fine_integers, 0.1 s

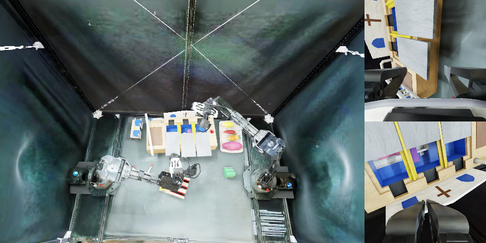R 341 -78 207, 10 35 -93, 16 92 36, 0. L 102 57 116, 76 7 -64, -64 -6 -77, 65. Camera -198 29 1249, 43 -2 -90, 2 -100 3
34122,-7828,20658,2714,30081,5620,0,10200,5655,11585,-17698,16068,-7486,6458

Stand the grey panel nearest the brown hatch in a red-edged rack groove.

34117,-7834,20642,2735,30094,5599,0,12185,5916,10748,-17777,16022,-7459,6492
